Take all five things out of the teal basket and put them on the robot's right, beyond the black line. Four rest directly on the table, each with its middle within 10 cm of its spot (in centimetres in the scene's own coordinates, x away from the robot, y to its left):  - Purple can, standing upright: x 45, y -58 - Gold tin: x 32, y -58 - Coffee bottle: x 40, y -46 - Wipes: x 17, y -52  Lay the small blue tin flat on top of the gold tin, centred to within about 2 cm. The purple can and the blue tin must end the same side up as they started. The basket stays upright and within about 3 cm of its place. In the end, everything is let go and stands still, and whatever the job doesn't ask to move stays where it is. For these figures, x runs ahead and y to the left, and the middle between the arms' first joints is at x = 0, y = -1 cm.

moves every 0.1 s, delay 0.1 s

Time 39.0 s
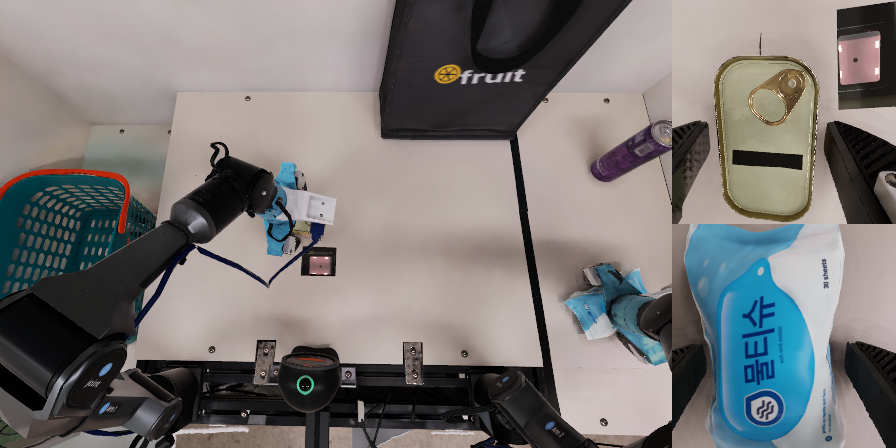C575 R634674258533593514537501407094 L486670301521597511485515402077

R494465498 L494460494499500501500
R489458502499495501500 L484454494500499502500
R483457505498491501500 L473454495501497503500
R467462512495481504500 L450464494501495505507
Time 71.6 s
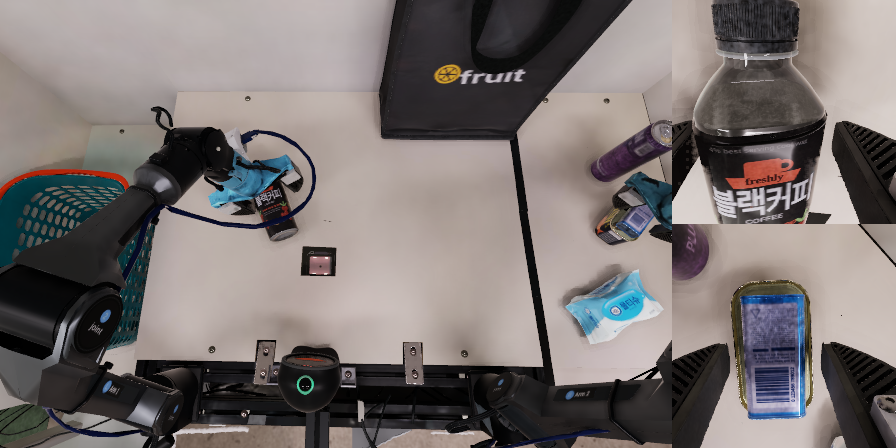C575 R649663299519596519570500429061 L472671312522597510589476537088

R485453498500498500500 L473448493503500502500
R476455501499496501500 L458445493506499504500
R455464505498491502508 L437448491511497508500
R438470509497488502508 L423451489514496510500
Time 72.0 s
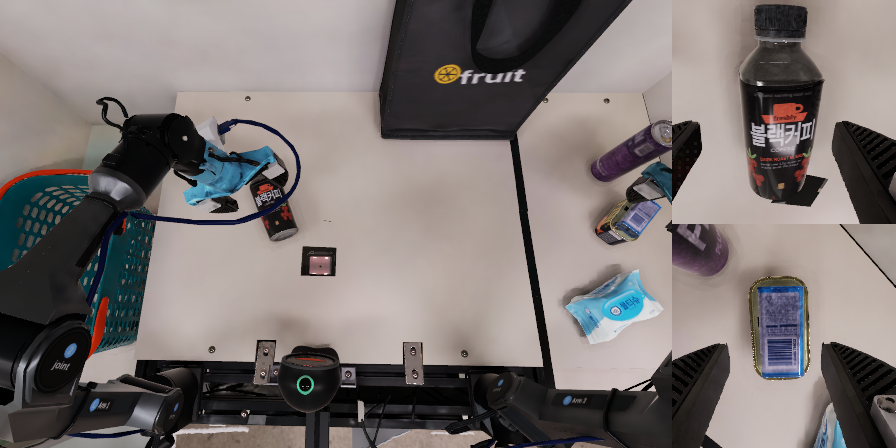C575 R644651299519596519572499430063 L464656309521597513589475538088

R423478513498484503523 L413457485517496514500
R414485513497483503519 L410462482518496517500
R410491511498482504518 L410465481519495520500
R409494510498481504509 L411466484521494522500
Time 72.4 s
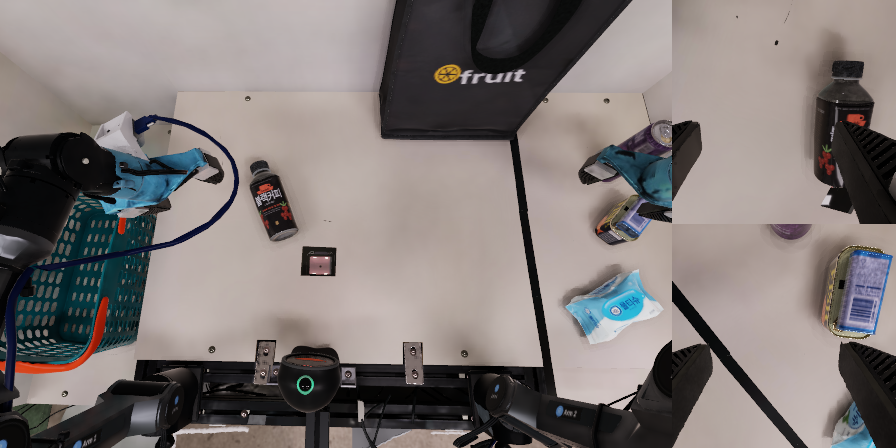C575 R620644305514597520583500444088 L438642305508595531589480540088

R409495508499481504505 L418468486520494522500
R409496507500481504500 L426470486518495522500
R408496505500481504500 L440474488514496520500
R407496503500481505500 L449478490511497518500
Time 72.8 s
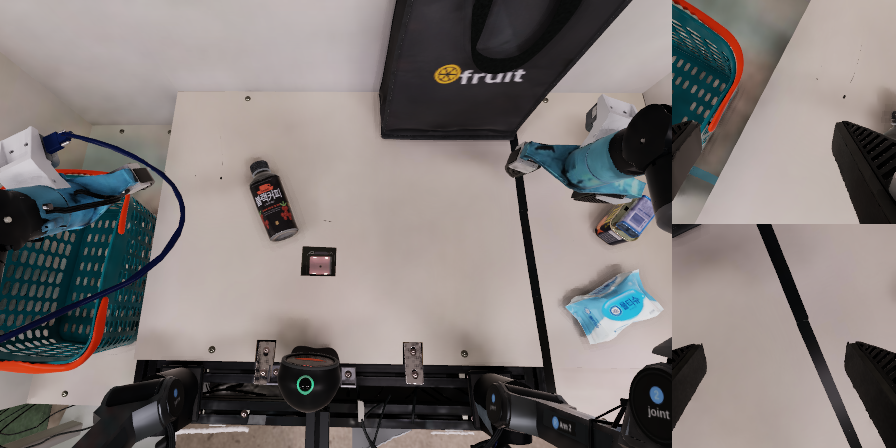C575 R594643309507597521592501462094 L415634300488587548590489543088

R407495500501481505500 L464483493508498514500
R407494498501481505500 L474487496506499511500
R407493496501481505500 L485490498503500507500
R407492496501481505500 L491492500502500504500
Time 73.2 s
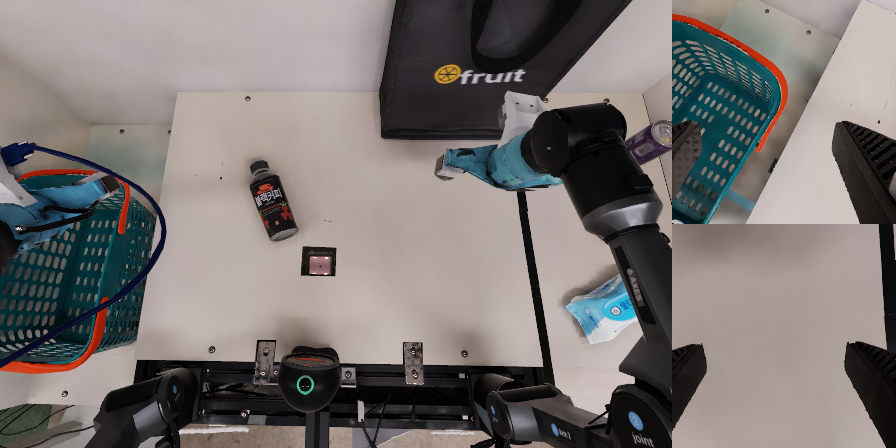C575 R565643311499597523599504484094 L403629297474580555589498545088

R407493494501482504500 L494494500502500503500
R408494491501483504500 L494494500502500503500
R409495488502484503500 L495494501502500503500
R410495486502484503500 L495494501502500503500
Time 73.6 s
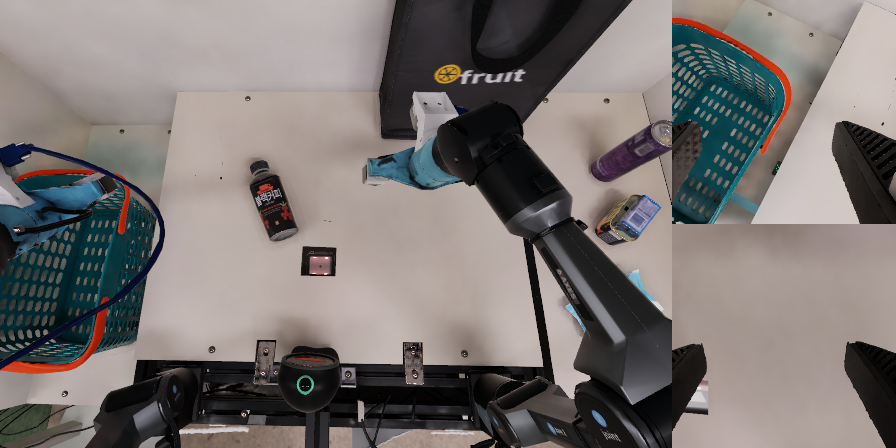C575 R534642311490596525599508506094 L402629297473579555589499545088

R411495485504485502500 L496495500
R413496485505485502500 L497496500
R420500485505487501500 L498498500
R425503487505489501500
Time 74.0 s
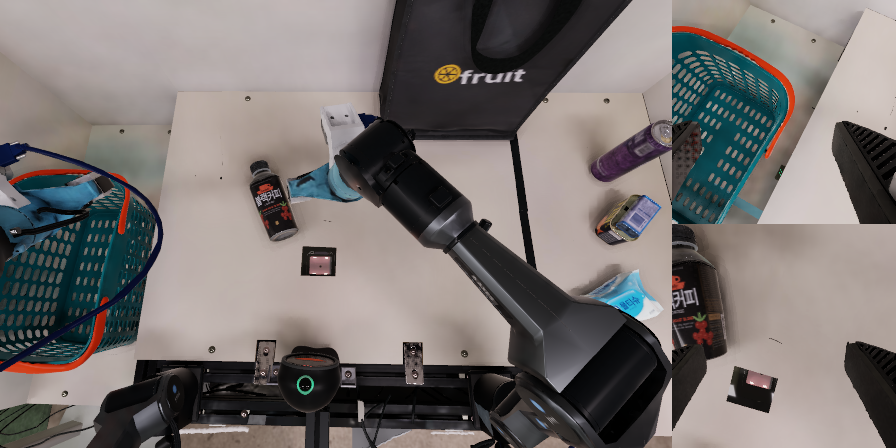C575 R503641307483595526596511524094 L400628297471577557589500545088

R439510490504492499500
R450516493503494498500
R467522498502496498500
R479526502501498498500
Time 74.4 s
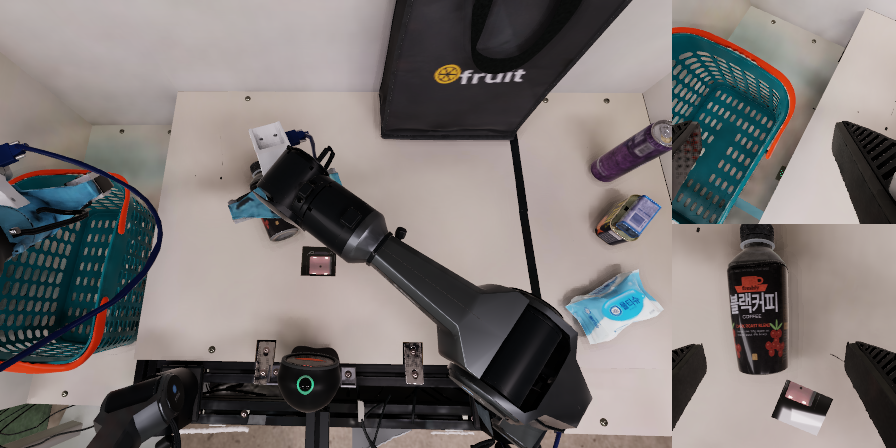C575 R479647303481594528593508537094 L400627297471577557589500545088

R489520505
R492512506
R495503504
R497498503
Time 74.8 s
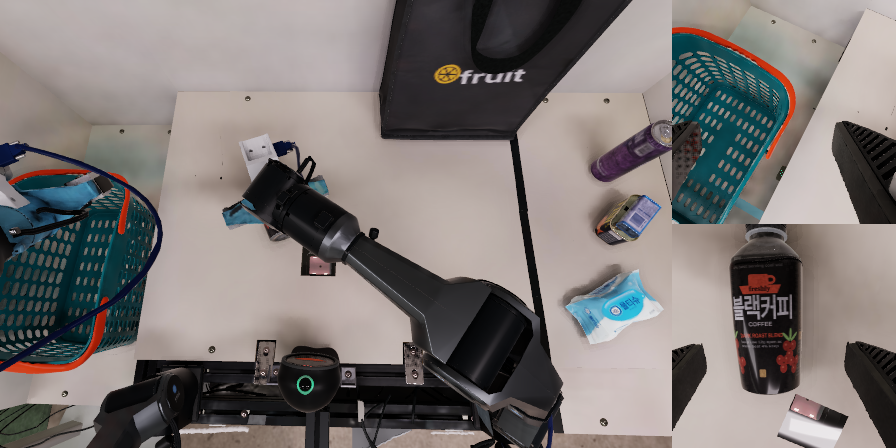C575 R475654303482595527593506537094 L400627297471577557589500545088

R498497502
R499497501
R499497501
R499497501
R499497501
R499498500
R499497500
R499498501
R500498501
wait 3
R497504502
R495509505500500501500
R490525510500501502500
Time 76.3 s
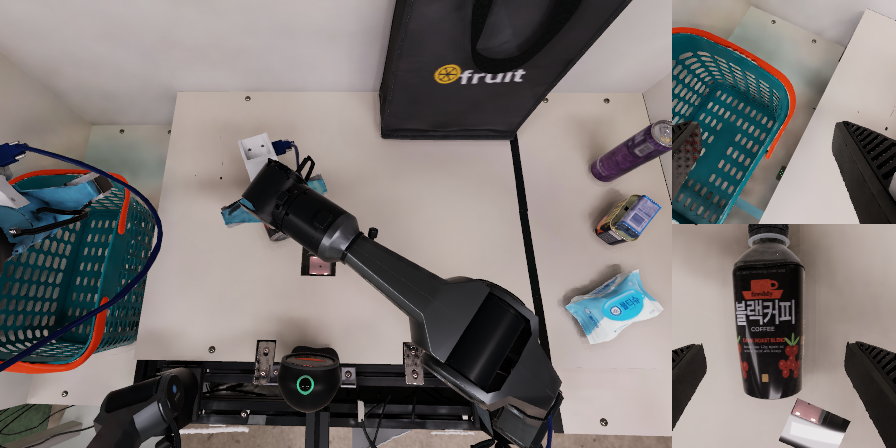C575 R475654304482594528592507537094 L400627297471577557589500545088

R487540514
R488547515
R492547513
R495534510
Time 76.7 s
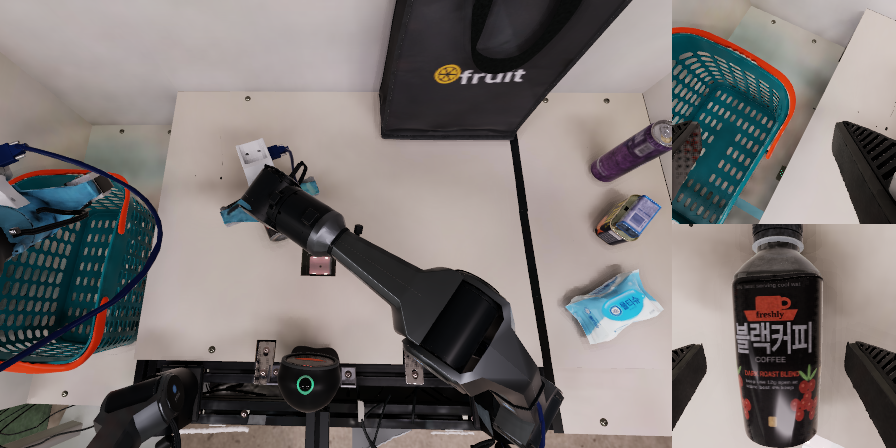C575 R471663307480594529592508538094 L400627297471577557589500545088

R497523508
R499512505
R501506504
R502503503500501501460
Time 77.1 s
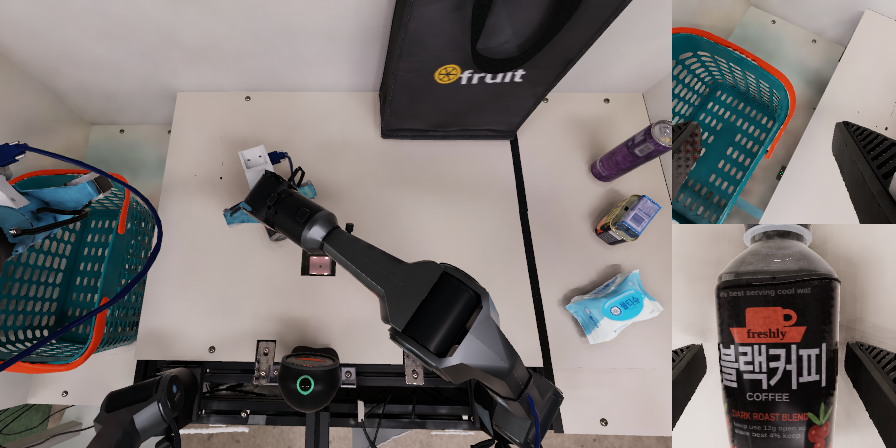C575 R469672309480594528592508538094 L400627297471577557589500545088

R502503503500501501460
R503503502499501500460
R504504501499501500460
R504503500499501499460
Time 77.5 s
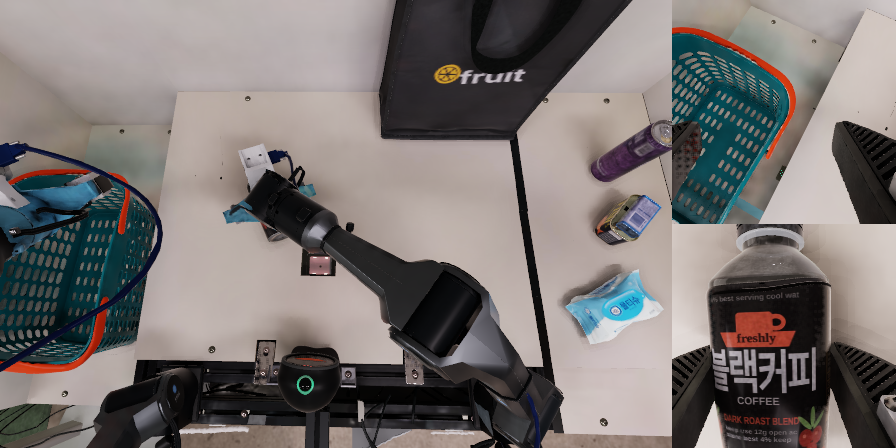C575 R468672310479593529592509538066 L400627297471577557589500545088

R503503499499500499460
R503496499
R503490499499500500490
R503480498
R503469497
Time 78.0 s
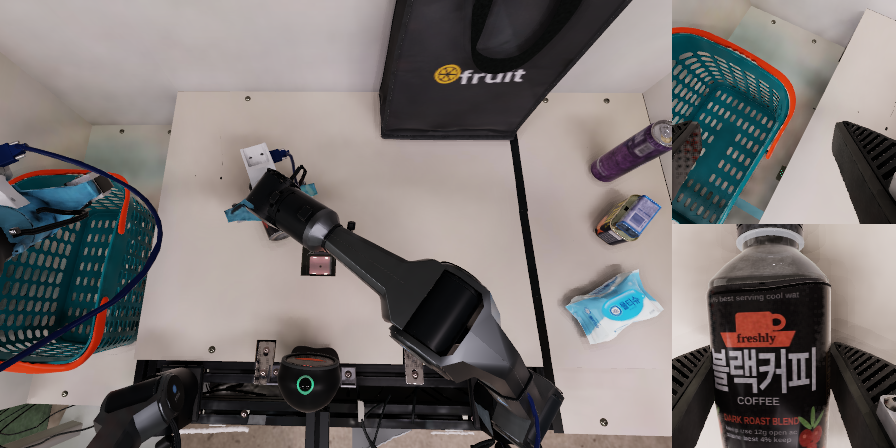C575 R470672310480594529593509537066 L400627297471577557589500545088

R500468497
R498471498
R497480498
R497488498
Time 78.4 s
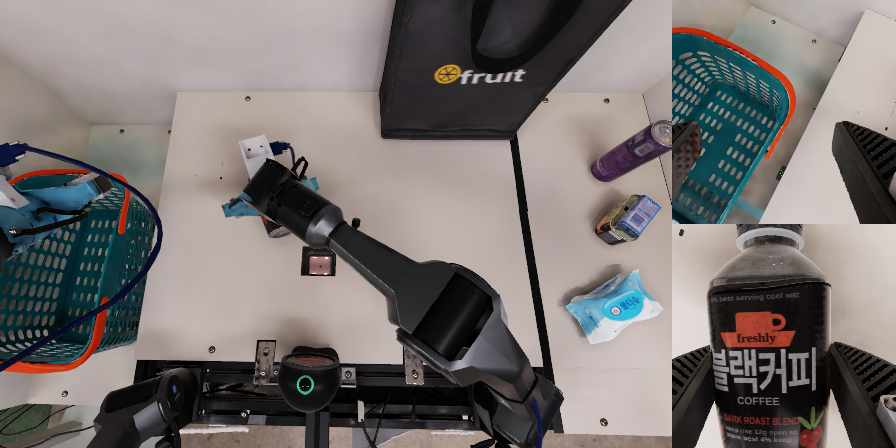C575 R470665310480594528593509536066 L400627297471577557589500545088

R498492498
R497492498
R497492498
R497492498
R497493499
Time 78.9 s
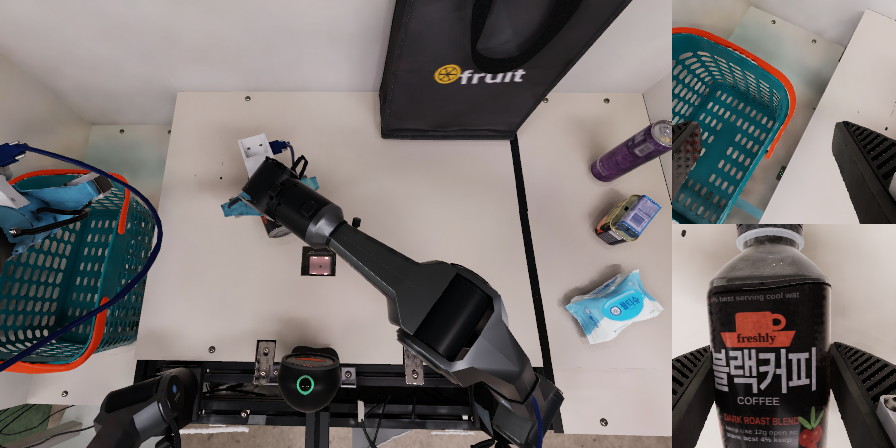C575 R471664310480594528593509536066 L400627297471577557589500545088

R497494499
R498497499
hold
hold
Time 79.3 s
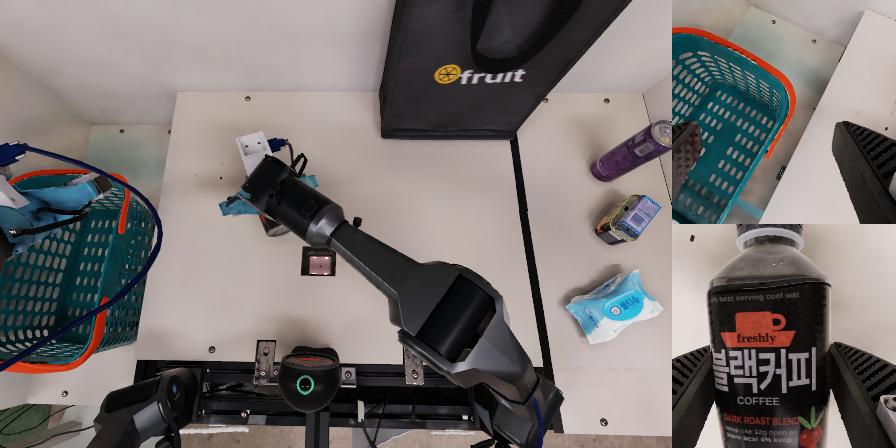C575 R470662310479594528593510537066 L400627297471577557589500545088

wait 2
R506501501500500499490
R512501502499500498490
R527502503497498496490
R542503506495498493490
R563504510492497491490
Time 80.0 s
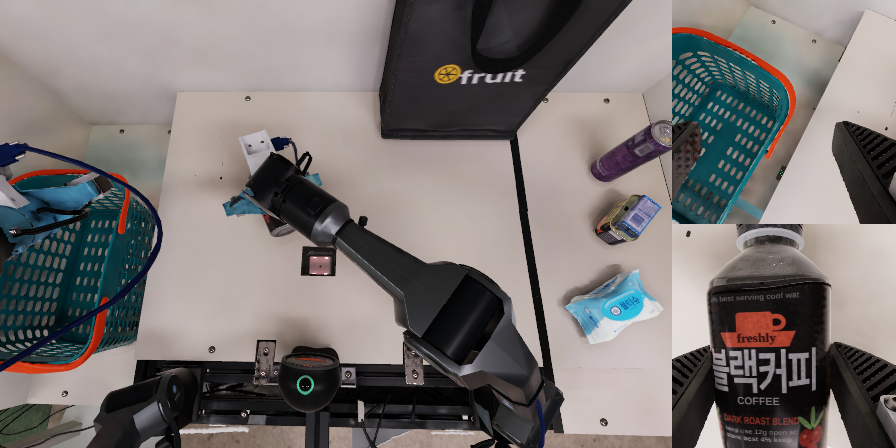C575 R473662310480594527592509538066 L400627297471577557589500545088

R577504511490497490490
R587504511490497491490
R590504510490497492490
R590503508491498494490
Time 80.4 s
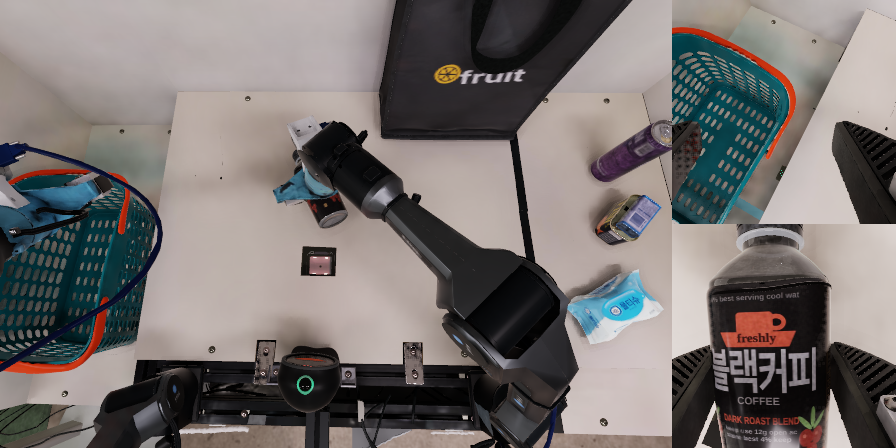C575 R498661313488598517591504541066 L400627297471577557589500545088

R590503506491499496490
R590502504492501498490
R589501503494503499490
R589501502496505499490
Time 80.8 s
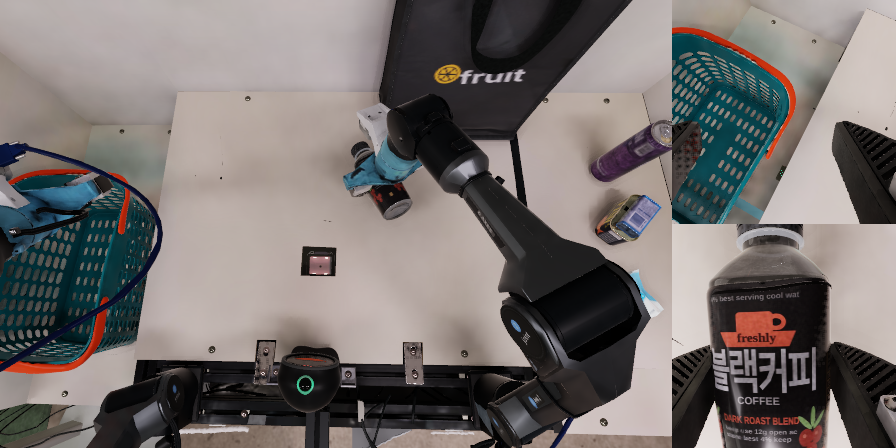C575 R527661316491599509591504540066 L400627297471577557589500545088

R589500500497507500490
R589500499498509501490
R588499499500511502490
R588499498502514502490
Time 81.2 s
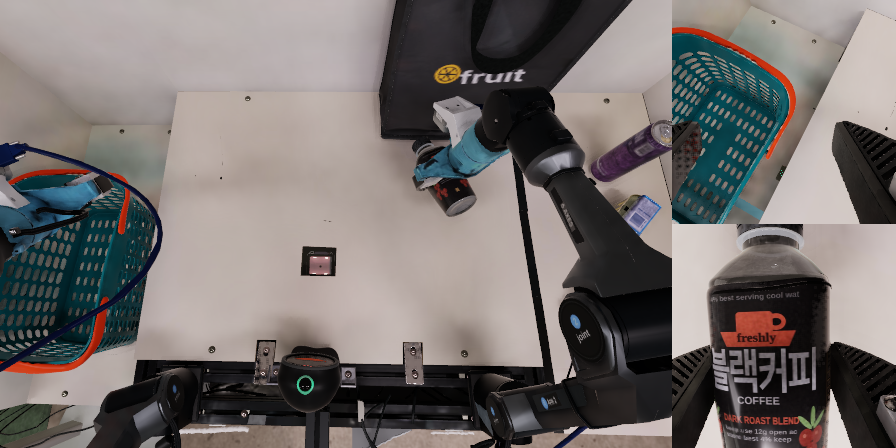C575 R557659317491599508595506532066 L400627297471577557589500545088

R587499498505516501490
R587499500508518501490
R587499501510519501490
R581502502512520500490
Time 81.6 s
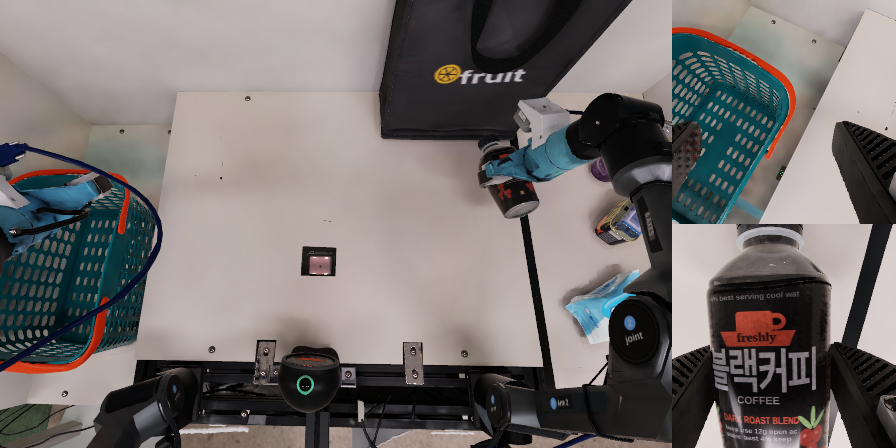C575 R586657317492599515599506514066 L400627297471577557589500545088

R576504503512520500490
R562510504511517500490
R552514505510515500490
R535524504507510500490
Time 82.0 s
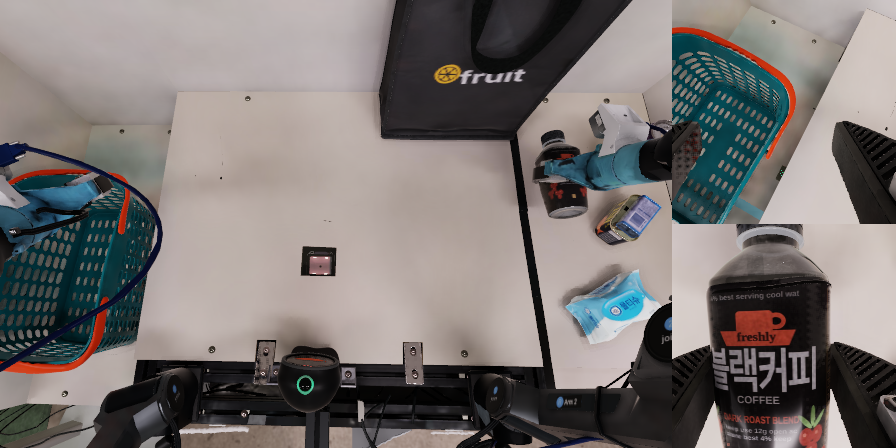C575 R610657317497596529600505494066 L400627297471577557589500545088

R522533503504507500490
R510539501502504500490
R505541501
R503534500
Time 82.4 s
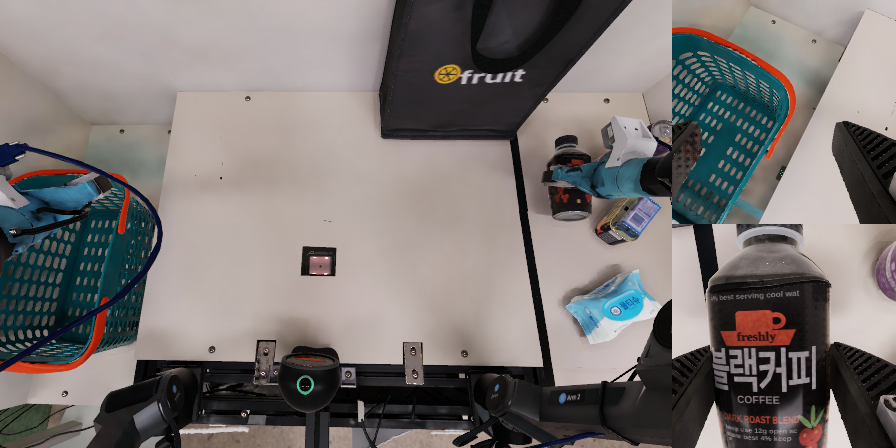C575 R617665318499594534599505488066 L400627297471577557589500545088

R503526500
R503516500
R503511500
R502508499499501501525
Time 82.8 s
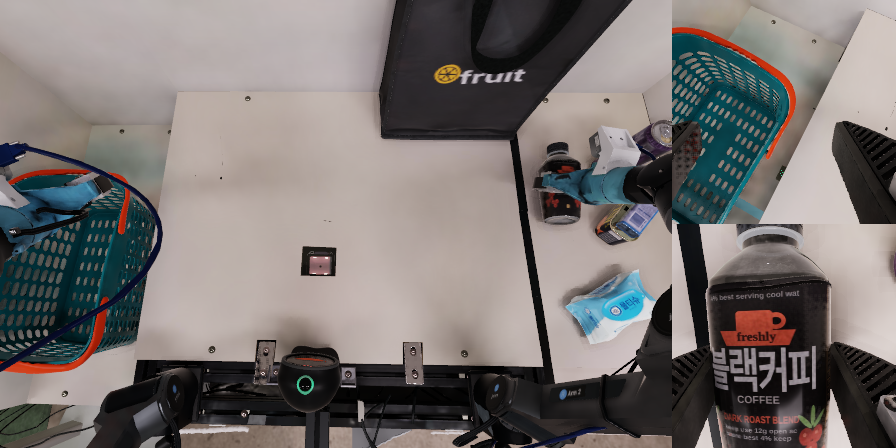C575 R617671318499594535599505488066 L400627297471577557589500545088

R502508498499501501525
R502508498499501501522
R502508498499501501505
R501507499
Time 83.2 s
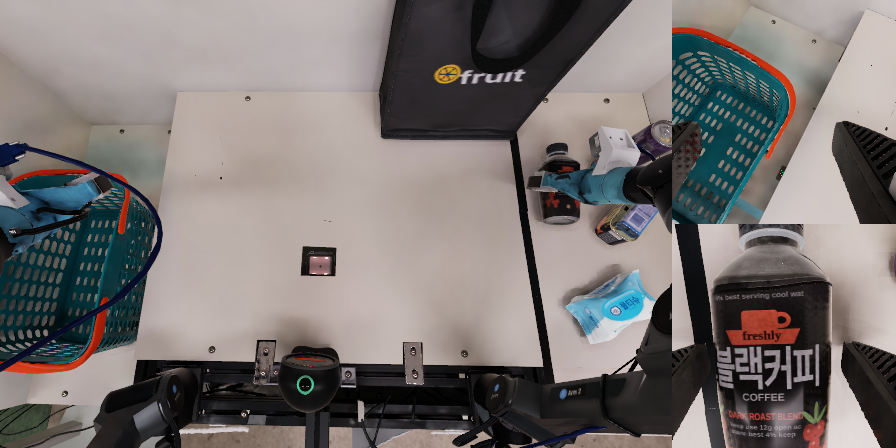C575 R617672318499594535599506487090 L400627297471577557589500545088

R501504499
R501502499
hold
hold
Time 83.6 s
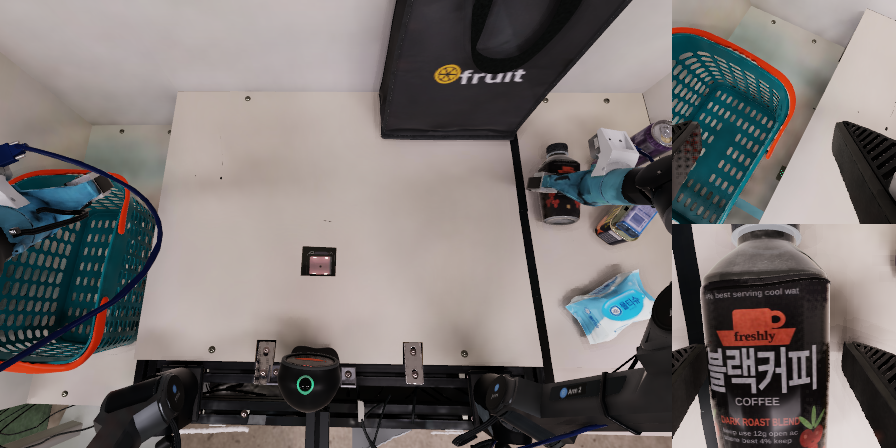C575 R618673318499594534599506487090 L400627297471577557589500545088

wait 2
R499495498
R499489496
R499471492
R500453489500499499500
R497432483502495491500
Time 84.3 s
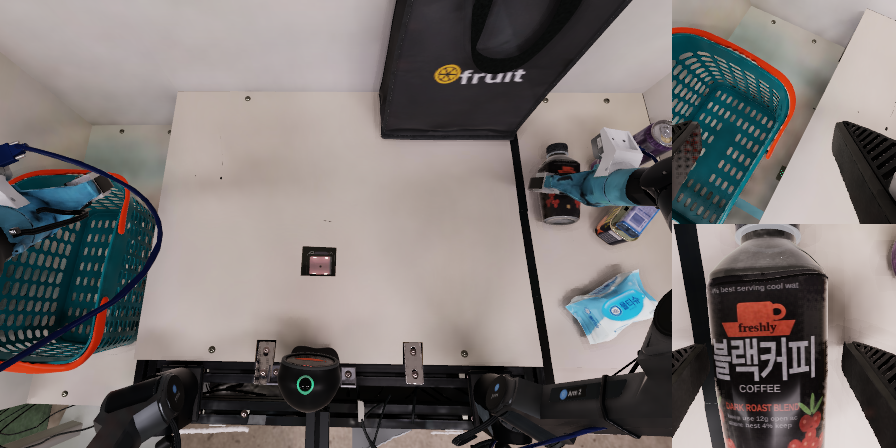C575 R617670317498594534599507487090 L400627297471577557589500545088

R494418479505490483500
R491419476508487478500
R486426475509485476500
R486443477507486478500
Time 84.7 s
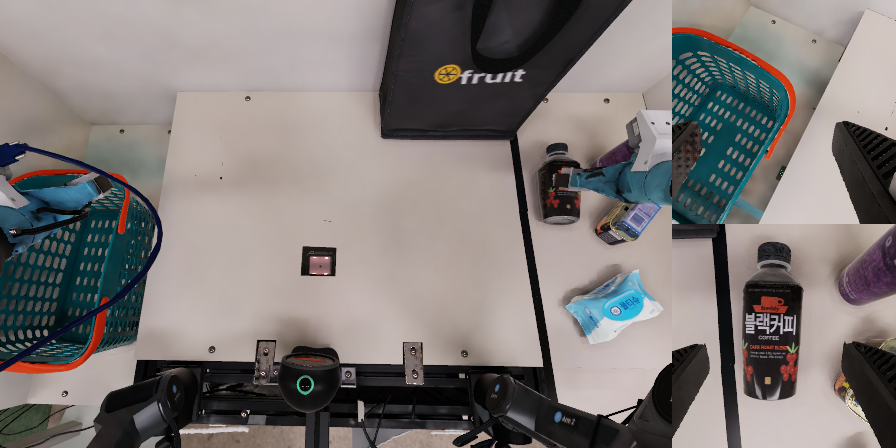C575 R616644312511590542599490496090 L400627297471577557589500545088

R488454480506488480500
R492469485505492485500
R495478490504494489500
R498487496503497493500
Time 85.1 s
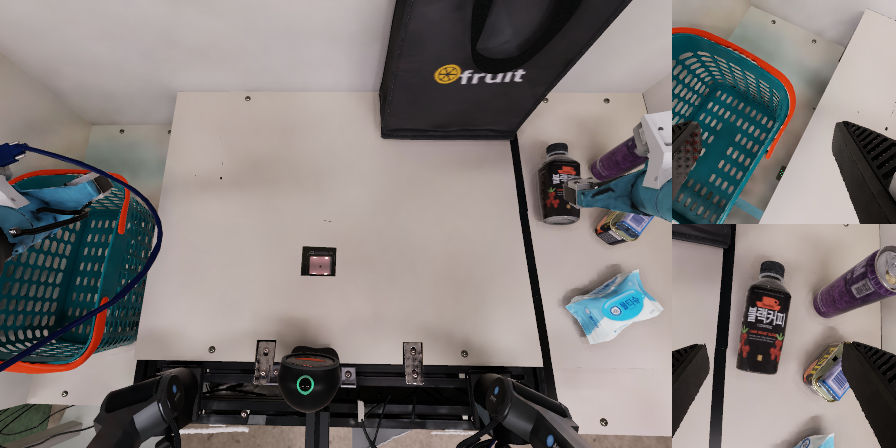C575 R613631306522584550596471506090 L400627297471577557589500545088

R499492499502498496500
R500494500501499497500
R500495500
R500495500
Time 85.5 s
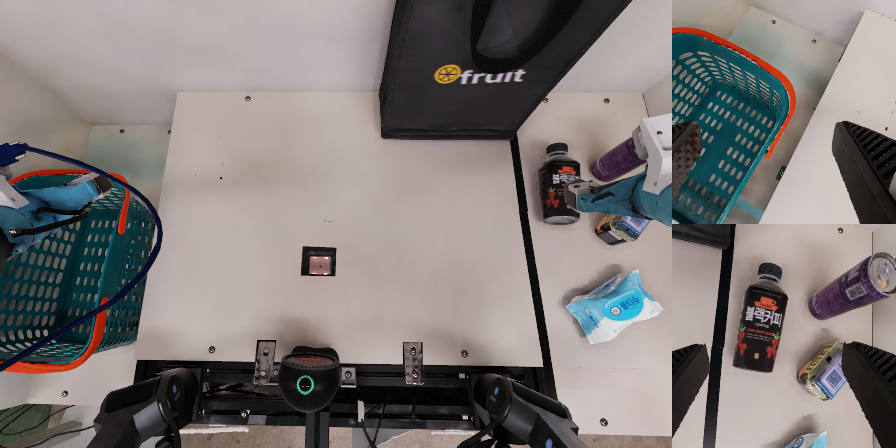C575 R612629305524582552595468507090 L400627297471577557589500545088

R499494501
R500495501
R500496501
R501497500
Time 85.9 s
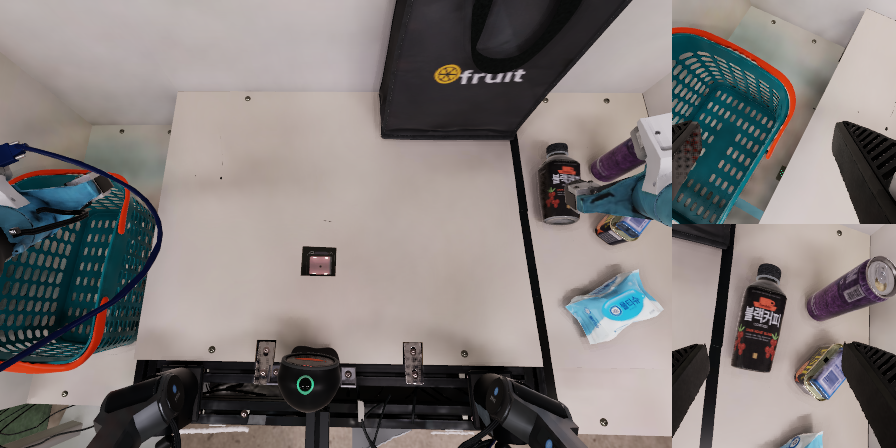C575 R612629305525582552594467508090 L400627297471577557589500545088

R500498501
hold
hold
hold
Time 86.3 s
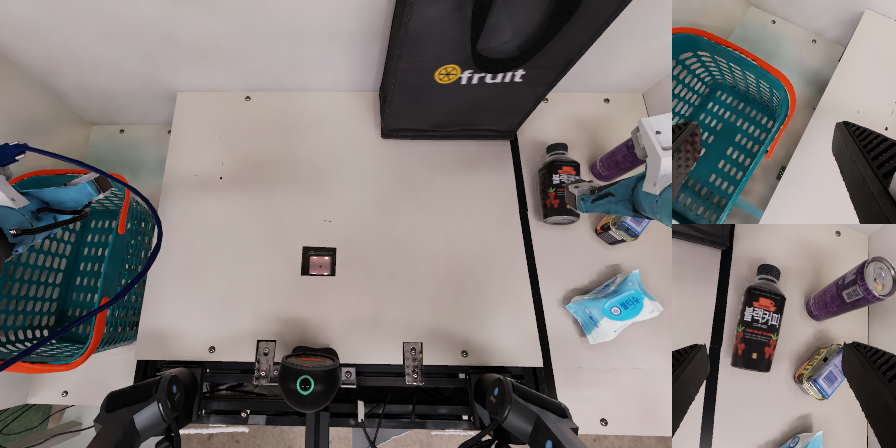C575 R612628305525582552594466508090 L400627297471577557589500545088

hold
hold
hold
hold
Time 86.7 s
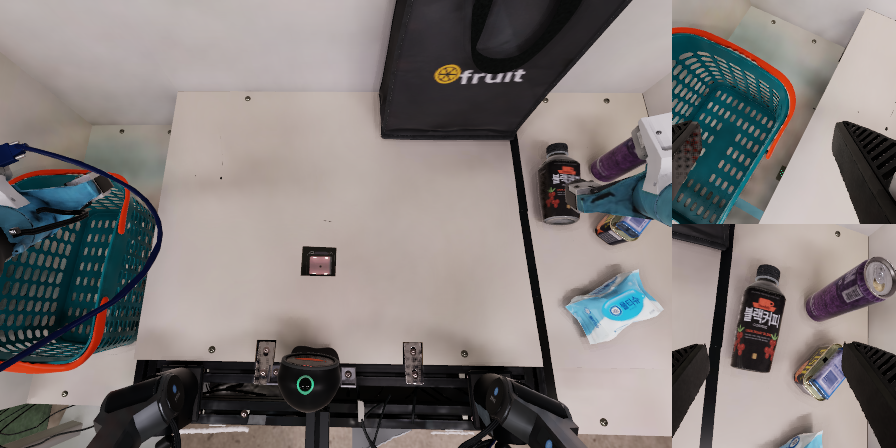C575 R612628305525582552594466508090 L400627297471577557589500545088

hold
hold
hold
hold
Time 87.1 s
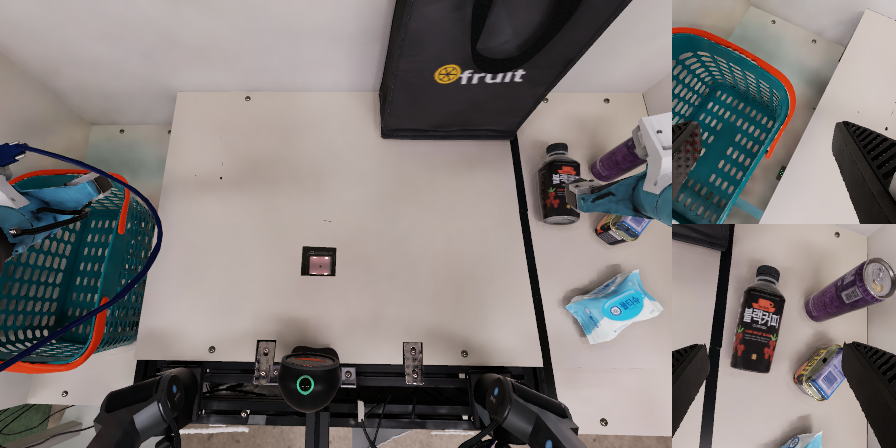C575 R612628305525581552594466508090 L400627297471577557589500545088

hold
hold
hold
hold
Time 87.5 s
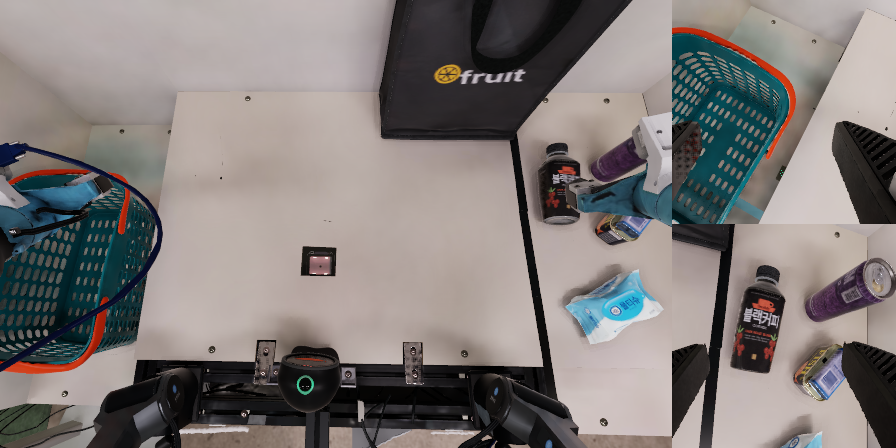C575 R612628305525581552594466508090 L400627297471577557589500545088

done
